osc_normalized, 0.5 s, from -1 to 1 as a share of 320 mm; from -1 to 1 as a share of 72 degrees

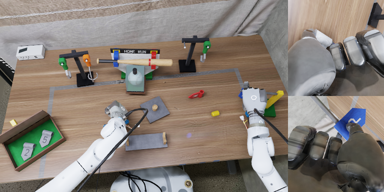R 545 -461 152, 56 -49 -67, -68 19 -71, 20, tips -47 -145 238, -45 -174 238, -21 -138 141, 0 -139 138, 20 -145 131. L 544 163 22, 17 55 -81, 96 -29 0, 42, tips -54 136 236, -54 190 237, -21 140 139, 0 142 135, 20 148 127. Camera 115 69 1030, 47 -6 -88, -13 -99 0

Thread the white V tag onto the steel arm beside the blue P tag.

[-0.002, -0.012, 0.001, 0.000, 0.005, 0.000, 0.13, 0.000, 0.000, 0.000, 0.000, 0.000, 0.000, 0.000, 0.000, 0.000, 0.000, 0.000, 0.000, 0.000, 0.000, 0.000, -0.001, 0.002, 0.041, 0.000, -0.003, 0.000, 1.00, 0.000, 0.000, 0.000, 0.000, 0.000, 0.000, 0.000, 0.000, 0.000, 0.000, 0.000, 0.000, 0.000, 0.000, 0.000]
